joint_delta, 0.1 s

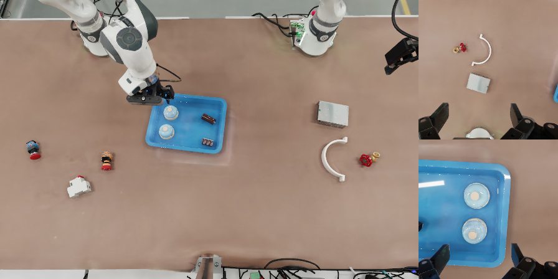R joints 17 4 23 -134 -4 140 46, 390 -196 157, 0 0 -100, -3 -100 0, 84. L joints 5 -5 -12 -86 2 81 -10, 508 484 535, -2 4 -100, 9 -100 -4, 84. Camera 865 29 1044, -33 -2 -94, -1 100 -1

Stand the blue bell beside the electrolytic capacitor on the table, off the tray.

R519549499509462537552500
